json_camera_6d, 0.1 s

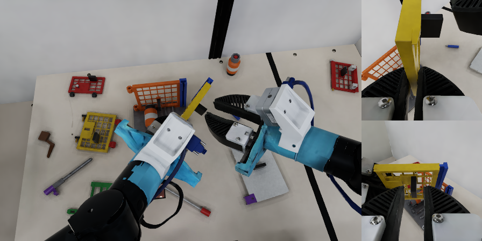R 66 -15 459, -79 -33 52, 55 -76 36, 23. L -9 12 503, 32 -47 82, 81 59 2, 8. Camera 686, 0 -42 -91
{"right": {"position": [0.066, -0.015, 0.459], "rotation": [-0.274, -0.565, -0.778, 0.545, -0.758, 0.358], "gripper": 0.023}, "left": {"position": [-0.009, 0.012, 0.503], "rotation": [0.495, -0.659, -0.566, 0.808, 0.589, 0.021], "gripper": 0.008}}

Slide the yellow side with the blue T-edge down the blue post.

{"right": {"position": [0.069, -0.009, 0.459], "rotation": [-0.287, -0.567, -0.772, 0.542, -0.760, 0.357], "gripper": 0.026}, "left": {"position": [-0.009, 0.012, 0.503], "rotation": [0.494, -0.660, -0.567, 0.809, 0.588, 0.021], "gripper": 0.000}}
